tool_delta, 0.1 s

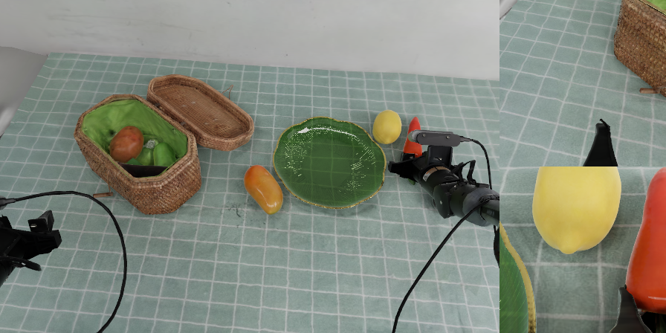R 367 711 511, 5 59 80, 100 1 -7, 38. L -347 546 273, -12 57 81, 99 0 15, 60. Camera 739, 0 82 57, 100 0 0

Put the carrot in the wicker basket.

R531494465500501501462 L500500500500500500501
